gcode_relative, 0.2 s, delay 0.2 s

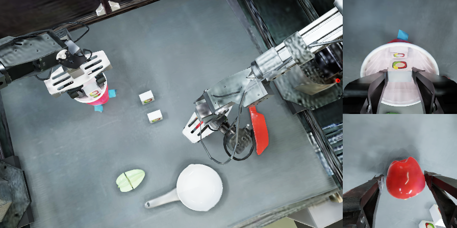R -20 -131 26, -4 0 -100, -39 92 1, 61. L 167 116 79, 0 0 -100, 14 -99 0, 36. Camera -117 0 724, 22 -8 -97, -37 -93 0

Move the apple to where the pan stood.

T1 G91 G1 X0.0 Y-0.8 Z-2.1 A-0.3 B0.0 C0.1 S58.9
T2 G91 G1 X-0.1 Y0.6 Z-0.2 A0.0 B0.0 C0.0 S24.5
